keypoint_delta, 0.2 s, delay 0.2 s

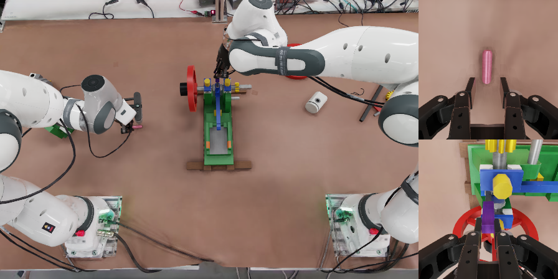R 6 832 557, -33 94 -1, 2 0 -100, 16. L -371 1005 418, 0 100 0, 15 0 -99, 34. Camera 1042, -3 94 33, 100 3 0

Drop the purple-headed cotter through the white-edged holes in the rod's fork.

R501506498499500483498500515 L500500500499500504501500496
